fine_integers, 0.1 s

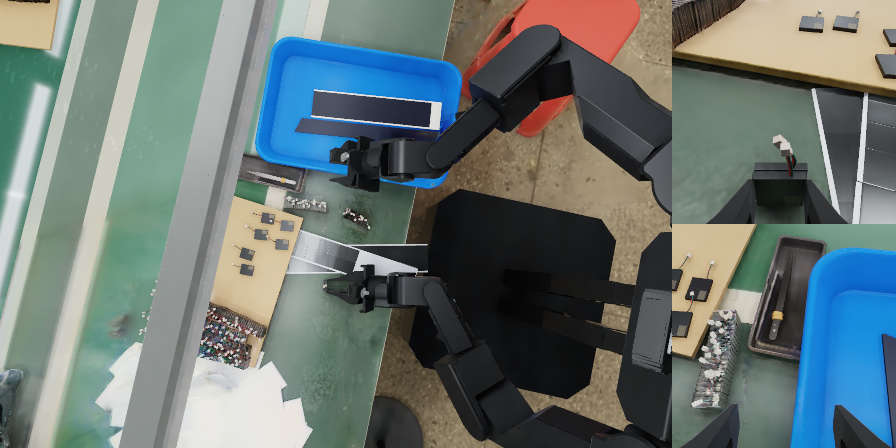R 521 -177 130, 73 13 -67, 17 -99 -1, 45. L 478 68 25, 92 17 -36, 19 -98 0, 23. Camera 481 -10 1133, 2 -5 -100, -98 -21 0
52076,-17688,12967,-27960,-2331,-12303,4466,47793,6788,2498,-24949,-2353,-17132,2276

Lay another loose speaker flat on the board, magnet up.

52071,-17678,12949,-27965,-2325,-12299,4524,47297,6803,3104,-24937,-2372,-17101,2036
